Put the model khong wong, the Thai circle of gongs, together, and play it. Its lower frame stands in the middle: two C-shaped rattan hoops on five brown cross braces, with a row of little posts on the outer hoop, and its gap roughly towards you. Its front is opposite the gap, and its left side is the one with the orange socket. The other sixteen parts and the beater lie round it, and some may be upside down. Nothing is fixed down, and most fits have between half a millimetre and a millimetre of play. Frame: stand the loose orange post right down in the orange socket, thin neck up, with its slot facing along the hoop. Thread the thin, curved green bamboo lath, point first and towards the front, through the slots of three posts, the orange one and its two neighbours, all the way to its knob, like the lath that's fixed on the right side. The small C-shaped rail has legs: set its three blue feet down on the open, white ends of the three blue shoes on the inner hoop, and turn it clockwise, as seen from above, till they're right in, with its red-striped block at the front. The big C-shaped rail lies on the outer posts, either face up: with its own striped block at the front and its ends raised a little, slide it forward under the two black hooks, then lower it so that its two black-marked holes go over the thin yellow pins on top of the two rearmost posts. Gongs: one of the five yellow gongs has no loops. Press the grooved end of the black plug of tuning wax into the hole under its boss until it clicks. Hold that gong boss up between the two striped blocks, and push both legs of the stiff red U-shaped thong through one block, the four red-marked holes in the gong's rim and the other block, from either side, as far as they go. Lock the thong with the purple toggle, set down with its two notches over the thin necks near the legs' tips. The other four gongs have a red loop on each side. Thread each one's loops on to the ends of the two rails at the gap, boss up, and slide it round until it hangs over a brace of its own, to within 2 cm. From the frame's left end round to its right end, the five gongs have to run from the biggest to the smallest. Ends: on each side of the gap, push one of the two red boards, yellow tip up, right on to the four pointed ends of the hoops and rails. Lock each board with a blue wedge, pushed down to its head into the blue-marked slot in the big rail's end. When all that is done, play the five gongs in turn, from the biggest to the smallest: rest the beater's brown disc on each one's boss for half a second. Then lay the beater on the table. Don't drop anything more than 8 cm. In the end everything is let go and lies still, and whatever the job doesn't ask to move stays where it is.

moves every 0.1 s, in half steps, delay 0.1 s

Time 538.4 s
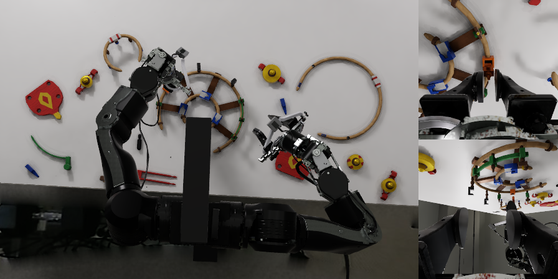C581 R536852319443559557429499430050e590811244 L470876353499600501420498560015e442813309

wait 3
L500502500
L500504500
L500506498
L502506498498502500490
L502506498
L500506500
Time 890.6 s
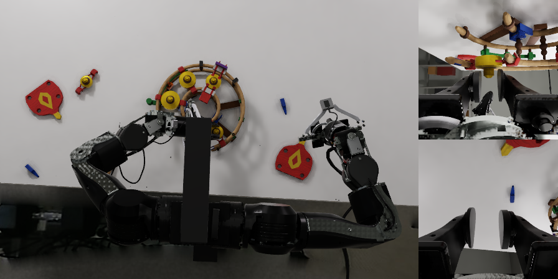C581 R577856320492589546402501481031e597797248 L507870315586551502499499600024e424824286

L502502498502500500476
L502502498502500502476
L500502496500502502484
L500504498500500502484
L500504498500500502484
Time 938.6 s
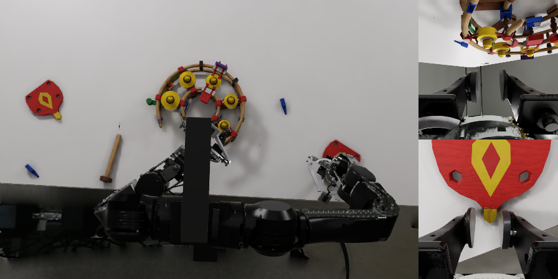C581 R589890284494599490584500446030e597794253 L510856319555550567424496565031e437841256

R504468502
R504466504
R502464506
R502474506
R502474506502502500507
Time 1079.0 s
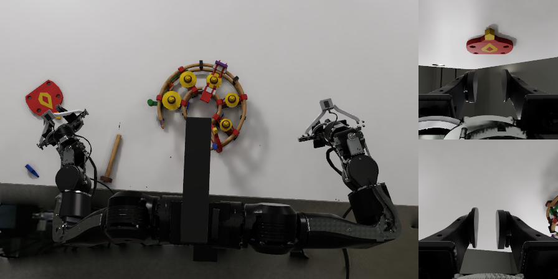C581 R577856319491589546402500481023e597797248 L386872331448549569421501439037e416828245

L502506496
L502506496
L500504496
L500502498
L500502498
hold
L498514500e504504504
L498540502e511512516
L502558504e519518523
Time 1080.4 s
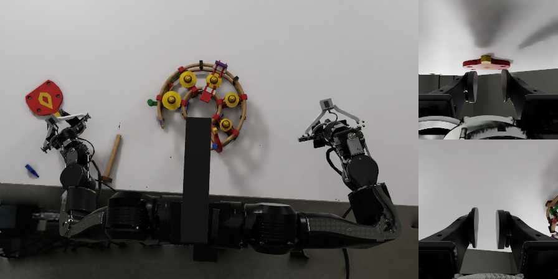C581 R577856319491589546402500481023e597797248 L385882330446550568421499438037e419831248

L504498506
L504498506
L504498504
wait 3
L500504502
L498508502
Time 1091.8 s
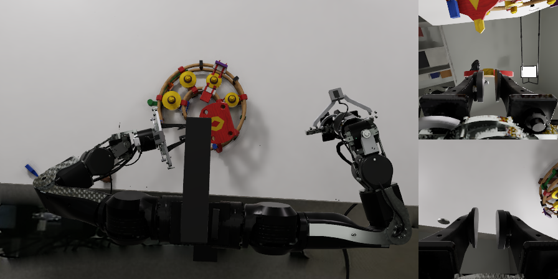C581 R578831322493586550403505478023e599788248 L491843312596509527474486596016e405815269

R529520533521480475500e502486498
R529520533523474471500e504484498
R523524527521468471500e504482498
R511526518519462475500e504482498
R502530506513458477500e504482498
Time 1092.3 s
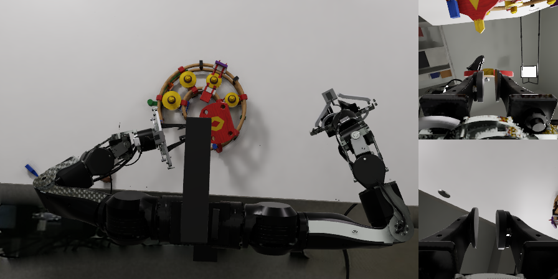C581 R582836330495575566415531458023e600785248 L491843312596509527474486596016e405815269

R494536492507456480500e502482498
R487540481501458484500e502482498
R487536475500460490500e502484498
R489534470498466492500e502486498
R495528472496476494500e502488498
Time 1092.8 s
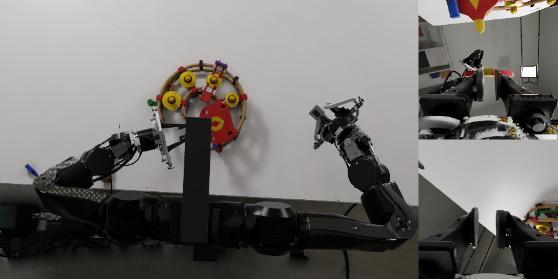C581 R577844327478573565439542433023e600782248 L491843312596509527474486596016e405815269

R499520478494486496500e500492498
R506506492498494496500e500494498
R508500498
R508500500
R508500500
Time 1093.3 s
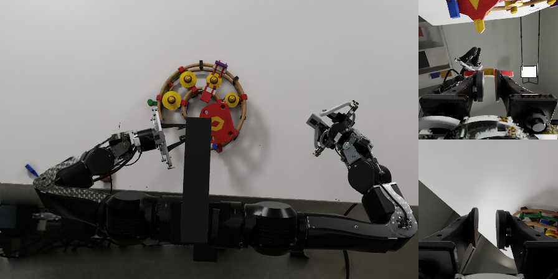C581 R576847324475574562444541428023e601781247 L491843312596509527474486596016e405815269

R508500500
R506500500
R506500500
hold
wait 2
R498498504502500500500e500500500
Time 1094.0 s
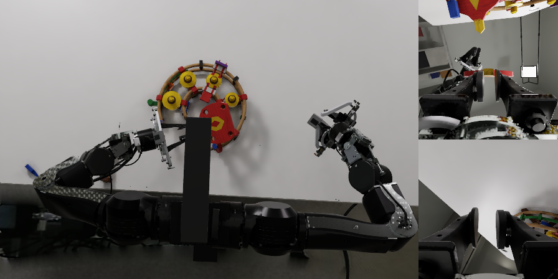C581 R577847324475575562444541428023e601781248 L491843312596509527474486596016e405815269

R493494514510496502500e500504502
R483486531520490501500e498512506
R472478545528486503500e498520510
R456468558536480504500e497528516
R443460564542472504500e495532520
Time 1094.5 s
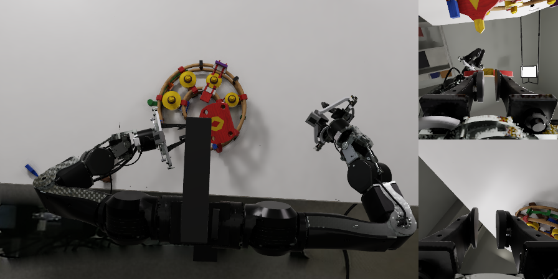C581 R572842332469563571452554431023e600784249 L491843312596509527474486596016e405815269

R431450563548464504500e493534526
R414442558554458504500e491534530
R402438546556450502500e489536534
R387438529554442500500e488536541
R380440511554436496500e486532545
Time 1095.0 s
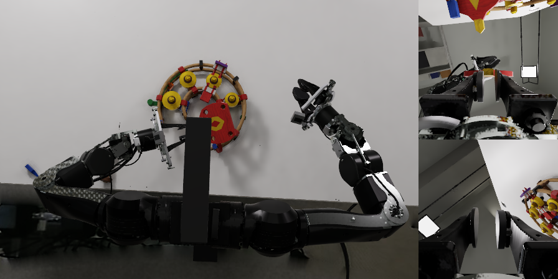C581 R552829343438529573477582447023e598791256 L491843312596509527474486596016e405815269

R378448491554430494500e484530549
R381462473550426490500e482526551
R390478457545424484500e480522553
R404492446543424480500e480518553
R421506441537428478500e480512551
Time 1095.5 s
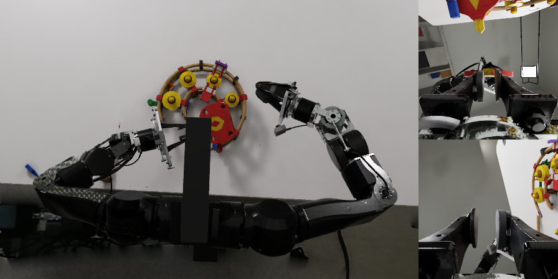C581 R525823333406518529513598483023e594796267 L491843312596509527474486596016e405815269

R439518440533432477500e480508549
R458524446529438477500e480506545
R472528455523446477500e482504539
R485526465517456479500e485502533
R491518476513468485500e489500524
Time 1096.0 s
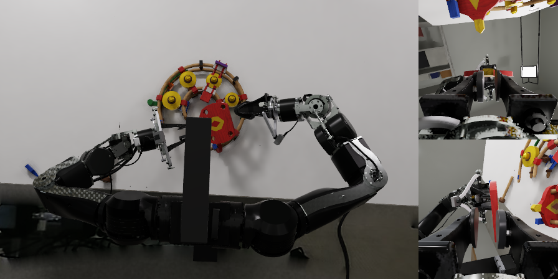C581 R516830319408537486535592516023e591798275 L491843312596509527474486596016e405815269

R494510488510482492500e493500514
R496502496504492498500e496500508
R496498498
R496498500
R494498500
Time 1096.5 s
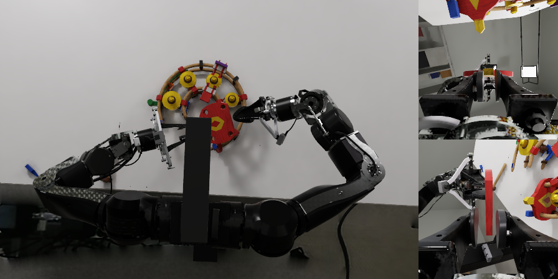C581 R516832318411541481537590522023e590797278 L491843312596509527474486596016e405815269

R494498498
R496498498
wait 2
R494502498
R488506497
R486506495
R486506493
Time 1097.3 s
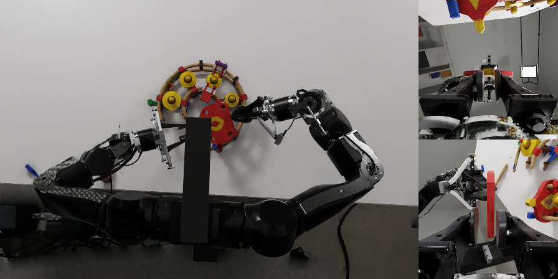C581 R514832318411541480536590523023e589798278 L491843312596509527474486596016e405815269

R488508495
R490508494
R490508494
R492506494
R492506494
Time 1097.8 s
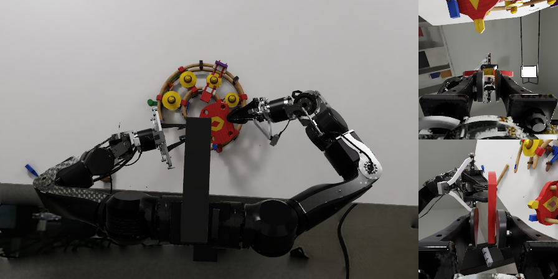C581 R512833317411541480536590523023e588799279 L491843312596509527474486596016e405815269

R494506496
R494506494
R494506496
R494504496
R494504496
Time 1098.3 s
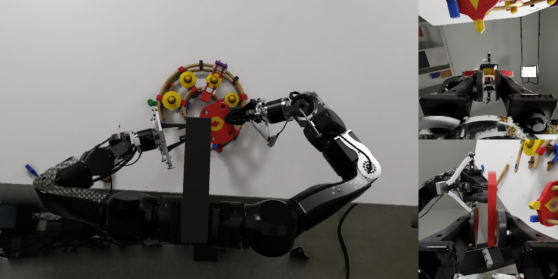C581 R511834317411541480536590523023e588799279 L491843312596509527474486596016e405815269

R496504496
R496506496
R494506496
R494506494
R494504496
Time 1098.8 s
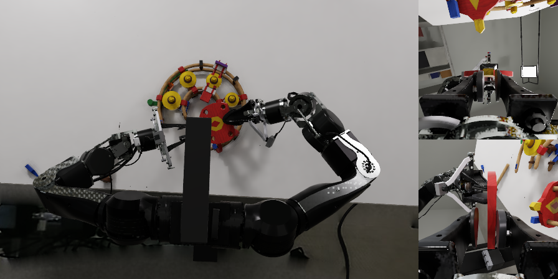C581 R510834316411541480536590523023e588800279 L491843312596509527474486596016e405815269

R496504496
R496504496
R496504496
R498504496
R498504498
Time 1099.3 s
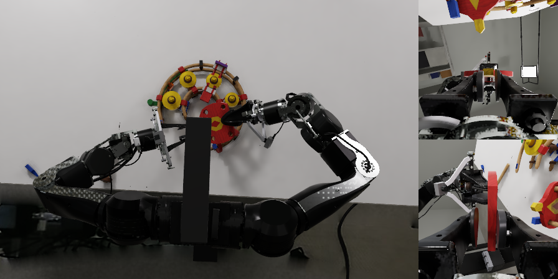C581 R509834316411541480536590523023e587800279 L491843312596509527474486596016e405815269

R500504498500500500477
R500502498500500500477
R500500498500500500489
R498498498500500500491
R500498498500500500491
R500498498500500500491
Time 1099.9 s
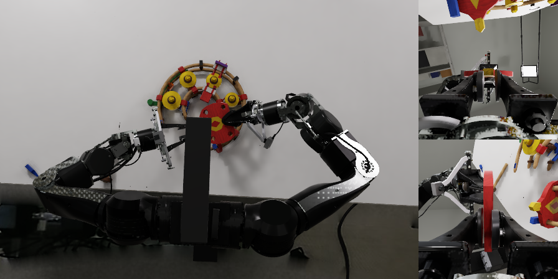C581 R509835316411542480537590523010e587801279 L491842312596508527474486596016e405815269

hold
Re498508496
Re498508496
hold
hold
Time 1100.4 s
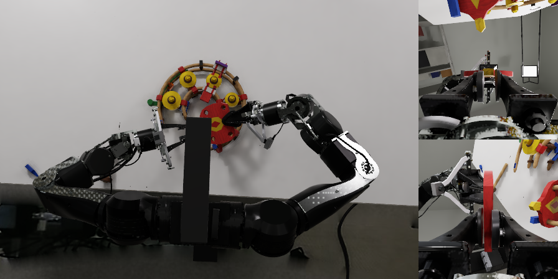C581 R509835316411542481537590523010e587801279 L491842312596508527475486596016e405815269

hold
L498500500500500502516
L498500500500500502516
L500500500500500500514
hold
hold
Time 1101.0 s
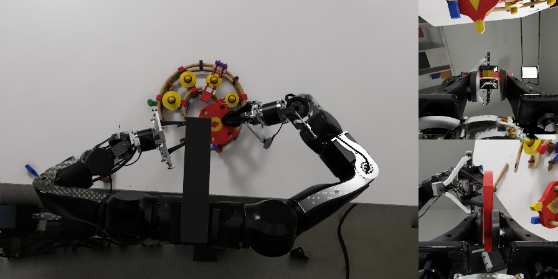C581 R509835316411541480537590523010e587801279 L491843312596510527475486596031e404814269

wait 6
L486500495e492490494
L459496488e479474483
L447498486498500500500e475468479
L464504490e483478487
L486504497
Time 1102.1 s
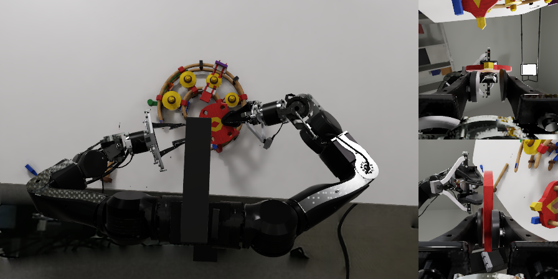C581 R509835316411541480537590523010e587801279 L485841310596507527474487596031e402811267

L496504498
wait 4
L492500506500494502500e496496496
L473496519496480508500e487482483
L443488536493462516500e475462467
L418480543489452524500e466440457
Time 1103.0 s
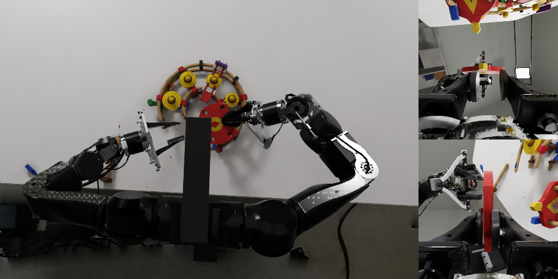C581 R509835316411541480537590523010e587801279 L480841314591514539463488592031e399806263

L402482538483446531500e464422455
L401482524479448535500e466410461
L410484506473454535500e473406471
L428486493471464531500e481412483
L449490484475476525500e490428492
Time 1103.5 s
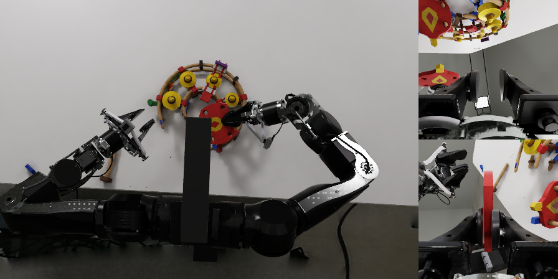C581 R509835316411541480537590523010e587801279 L457837321559545567430488570031e393790256

L471496485483486517500e494454498
L490498490492494506500e498478500
L500500496
hold
hold
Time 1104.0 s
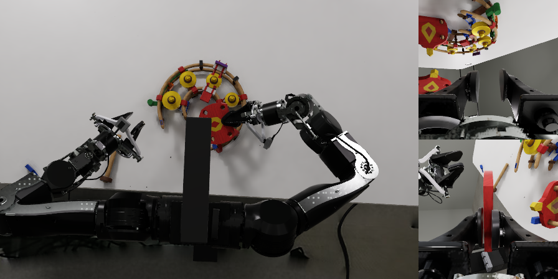C581 R509835316411541480537590523010e587801279 L454837319552554567427488567031e392782255

hold
L496502502498498502500e500502500
L484512511494494506500e500508500
L465524523490486510500e502520498
L447534536485478513500e504532498
L436540539481472513500e506542498
L429542537477468513500e508548500
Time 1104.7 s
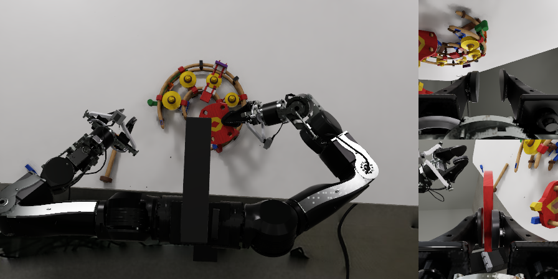C581 R509835316411541480537590523010e587801279 L444844324537566565419487558031e392787255

L427538533472466511500e510550500
L433536523470466505500e512552501
L441530517472468501500e512550501
L450526504472472497500e514546501
L462520500476476495500e512540501
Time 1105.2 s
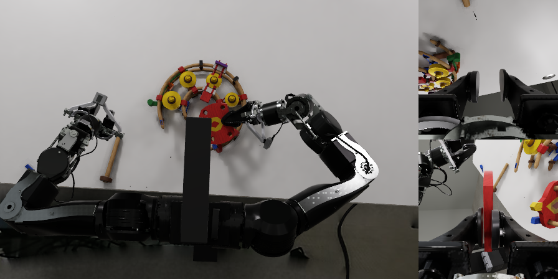C581 R509835316411541480537590523010e587801279 L427853327515585551407494536031e394796255

L474514497482482495500e510530502
L488510499488490497500e508520502
L498502502496496498500e504510502
L502498504
hold
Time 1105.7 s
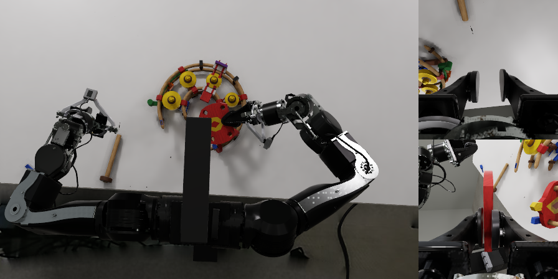C581 R509835316411541480537590523010e587802279 L423855326512589544404499529031e396801255

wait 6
R498500500496502502490e498504500
R494496498484508507490e498508496
R490492496467516513490e496516490
R488488497451522518491e493524486
R488486495439526523490e493530480
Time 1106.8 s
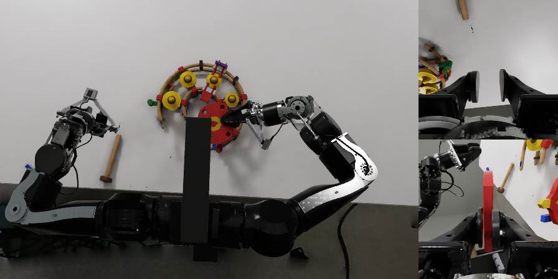C581 R507833316407531482531595501010e587804277 L423855326512589545404499529031e396801255

R488482493433526529490e493532476
R492480490427522531490e491534472
R498480490427518531490e491534472
R500478494435516531490e491530472
R504480496443512528490e493526474
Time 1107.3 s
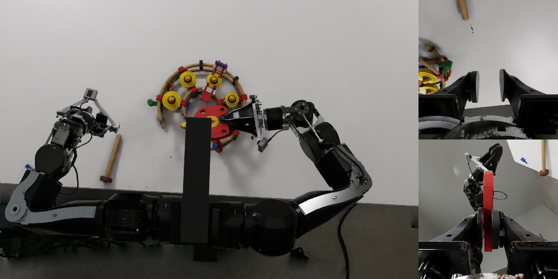C581 R506827314400498492504582443010e585810272 L423855326512589545404499529031e396801255

R506484498457508524491e493520480
R504490500473504517491e496512488
R502496498488502508491e498506494
R500500500
hold
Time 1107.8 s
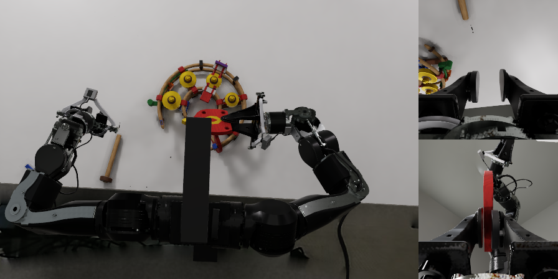C581 R507825314401486497493568427010e584813269 L423855326512589545404499529031e396801255

hold
hold
L500500502e500500500
L500498510506502500500e500500502
L501496520512504501500e500502502
L501492528518506503500e500502504
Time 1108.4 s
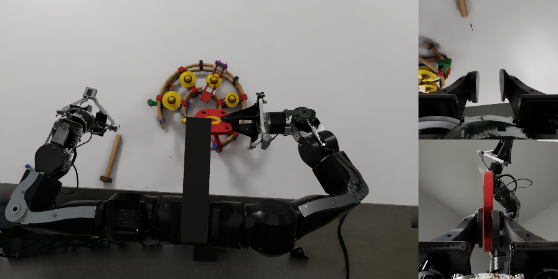C581 R507825314401486497492568427010e584813269 L423854329512587548404497529031e396801256

L506488536522508503500e502502506
L508484544526510505500e502502510
L512478550532514505500e503504512
L516472553536518504500e503504512
L522468553538520504500e503504514
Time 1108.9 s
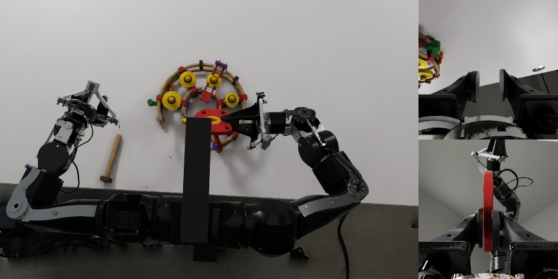C581 R507825314401485497492568427010e584814269 L425849340515572567408485537031e396802258

L530464551540522504500e503504516
L538458548542526504500e503502516
L544454542542532504500e503502518
L551452534542534502500e503502518
L559450526542536502500e503502520
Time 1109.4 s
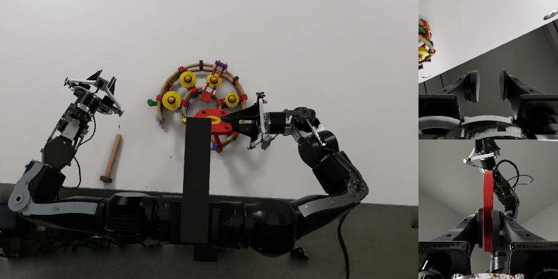C581 R507825314401485497492568427010e584814269 L436837352535541584421464550031e397803262

L567452513542542502500e503502520
L570454503540546500500e503500522
L572460491536546500500e503498522
L571464479534548501500e503498522
L571468467530550499500e503498520
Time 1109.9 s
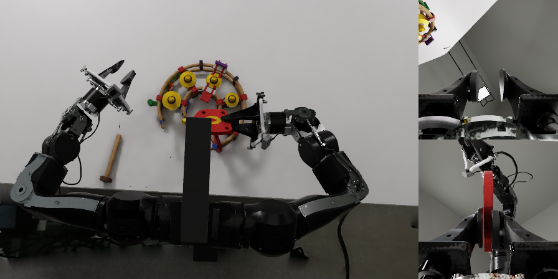C581 R507825314401485497492568427010e584814269 L452827351564516575441447561031e398803266

L566476457526550499500e503498520
L562480449522552499500e503496520
L554486442520552499500e503496520
L544490440516550499500e503494520
L535496436512548499500e503494518
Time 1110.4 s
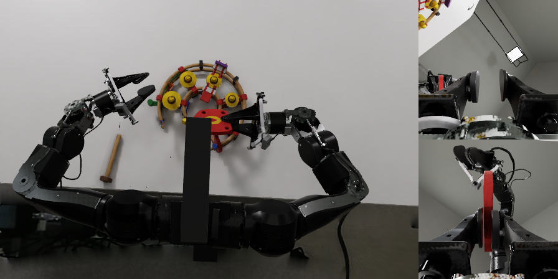C581 R507825314401485497492568427010e584814269 L466822337591503541470435570031e399802271

L527498439510546500500e503494518
L521500439506544502500e503494516
L516502443502540502500e503494516
L508502450502534500500e503494514
L502504454500530500500e503494512
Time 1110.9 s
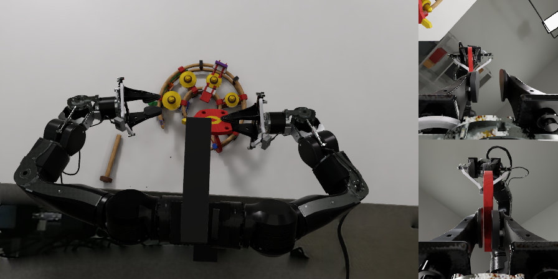C581 R507825314401485497492568427010e584814269 L471821323600501507496431572031e399801274

L500504460498526502500e502496510
L501502468498522502500e502496508
L499502478498516500500e502498508
L499502486498510500500e500498504
L500502494e500498502
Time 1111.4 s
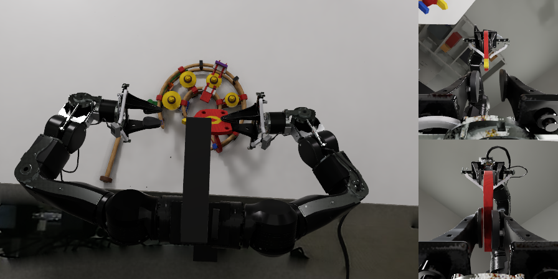C581 R507825314401485497492568427010e584814269 L471822316600502491508431572031e399800276

L500502496
L500502496
L500502496
L500502496
L500502496
hold
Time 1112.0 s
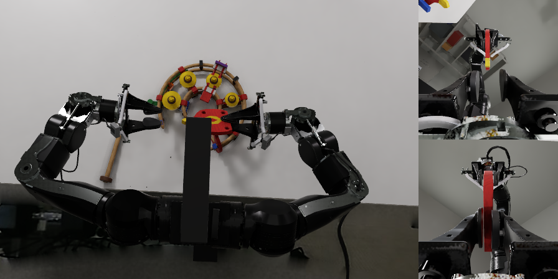C581 R507825314401485497492568427010e584814269 L471822316599502490508431572031e400800277

hold
L520502497e504506504
L558502494e512518511
L574500489e517524515
L548496488e510518510
L516498495
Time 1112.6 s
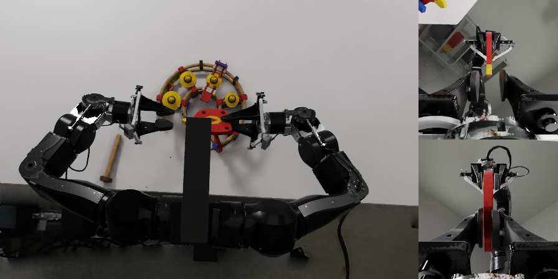C581 R507825314401485497492568427010e584814269 L480823315599502489509432572031e401802278

L502498500
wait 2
L500498502502498500493
L500498502502500500493
L500498500502500500495
hold
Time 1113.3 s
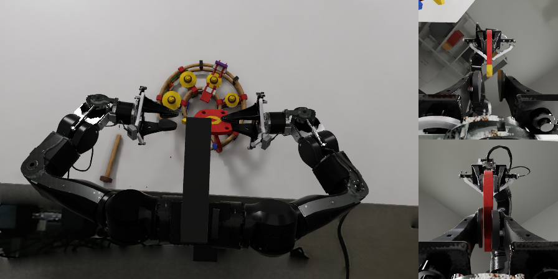C581 R507825314401485497492568427010e584814269 L481822315599502489509431572025e402803279

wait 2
L508500500
L518498499
L524498499
L524496497
L522496497
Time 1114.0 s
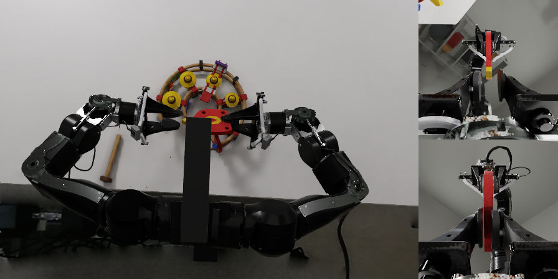C581 R507825314401485497492568427010e584814269 L483822315599503490509431572024e402804279

L520496497
L516496499
L516498497
L516498497
L516498497
